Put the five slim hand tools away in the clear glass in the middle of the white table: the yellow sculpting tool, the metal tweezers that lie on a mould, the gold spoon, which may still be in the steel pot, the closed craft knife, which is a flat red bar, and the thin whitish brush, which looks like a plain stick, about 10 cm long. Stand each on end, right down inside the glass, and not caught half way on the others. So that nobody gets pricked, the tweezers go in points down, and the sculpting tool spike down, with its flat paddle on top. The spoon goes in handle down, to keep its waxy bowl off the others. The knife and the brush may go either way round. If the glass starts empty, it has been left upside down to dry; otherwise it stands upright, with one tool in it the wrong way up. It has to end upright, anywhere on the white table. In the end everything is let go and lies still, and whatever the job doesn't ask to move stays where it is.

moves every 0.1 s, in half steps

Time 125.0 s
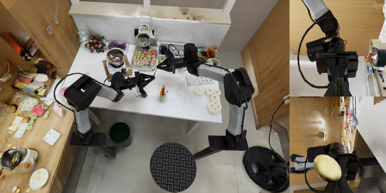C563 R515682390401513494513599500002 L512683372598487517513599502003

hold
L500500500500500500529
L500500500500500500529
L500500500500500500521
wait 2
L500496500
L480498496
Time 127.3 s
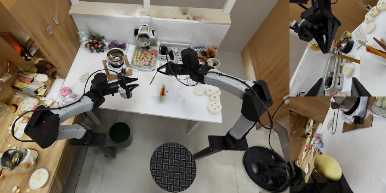C563 R515678382416542535554576537002 L489677361593512535510582444031

R528482503545522456499 L473494495435480510500
R530484502544520453499 L471494492435482510500
R530478502544518453499 L471496490435482510500
R530468502545518456499 L470496488435482510500
R530456504547518458499 L468496486435482510500
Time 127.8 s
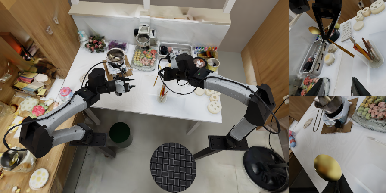C563 R516680379432553550573548548002 L485675358588530536513558420031

R530448504549516459499 L466494485437480510500
R527444505551516459499 L464490485437480510500
R534458490548518462499 L464490485439480509500
R541470479543518466499 L466490485446482508500
R544480474536518472499 L472494486454486505500
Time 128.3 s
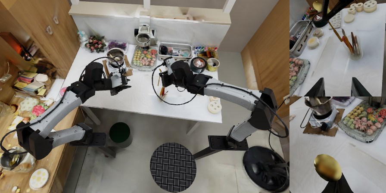C563 R518678375445553564582519554002 L480672356583545533519532407031

R542488482530518481499 L478494488460488505500
R536488491525518488499 L484494489467490504500
R530486494520516494499 L487490491471494501500
R523478496517514497499 L491490496476494499500
R521474496516512501499 L492488498480496498500
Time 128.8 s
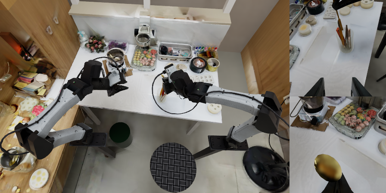C563 R522682369454552572585503553002 L476672354579554529524515404031

R521474496514510501499 L494486497482496499500
R519476498512510502499 L496482499486498497500
R516474501512510502499 L494480497482496497500
R513474505509508504499 L494480497480496498500
R513474507507508503499 L496482499484498497500
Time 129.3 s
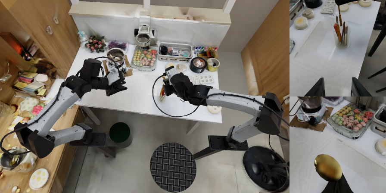C563 R523682368456550574586500551002 L475672353577558525527506404031

R513474507507508505499 L498484500489498496500
R513474507507508505499 L500488500493500497500
R513474507507506505499 L502486502495500495500
R511476506505506505499 L504484503
R507484505504504503499 L503484505
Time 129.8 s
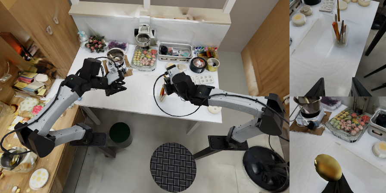C563 R524679368456547576587500550002 L474672352577560524528502404031

R503496505 L503486505
L504490503
L502494500
hold
hold
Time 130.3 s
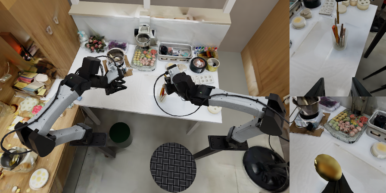C563 R524679368457547577587500549002 L475670352578558523528501404031

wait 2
R499510496502504502499
R498518489503508505499
R497538485507514505499
R494556476507516507499
R489568482505514507499
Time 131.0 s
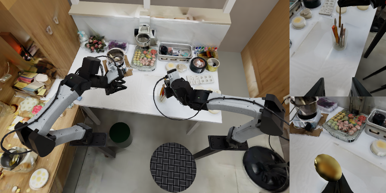C563 R524682366459543580589500546002 L475670352578558523528501404031

R485576491503512505499
R482580497501508504499
R483576495501506504499
R487556493
R487546493
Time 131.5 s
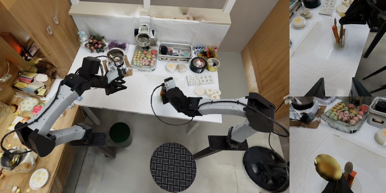C563 R522696364462543582591500542002 L475670352578558523528501404031

R487540495
R489544494
R491548492
R496544491
R495538493
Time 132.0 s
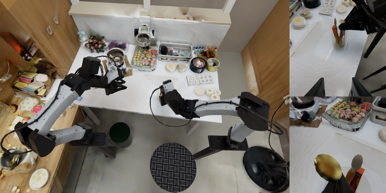C563 R520701364462541583591501541002 L475670352578558523528501404031

R497536493
R497538493
R498542491
R498540491
R500534492
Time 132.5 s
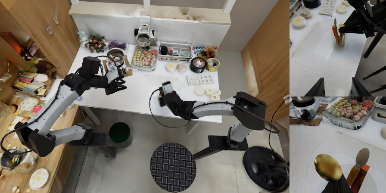C563 R519703364462540583591502541002 L475670352578558523528501404031

R502528492
R502524492
R502524492
R503522493
R503516496
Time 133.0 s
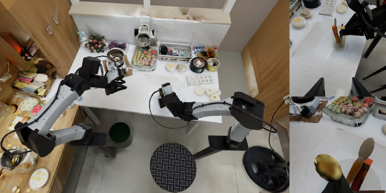C563 R519706363462541583591501541002 L475670352578558523528501404031

R502508498
hold
hold
hold
R500498500500498500526
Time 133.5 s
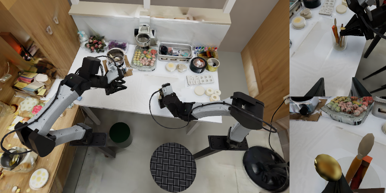C563 R519707363462541583591501541002 L475670352578558523528501404031

R500498500500498500526
R500498500500498500519
hold
hold
hold
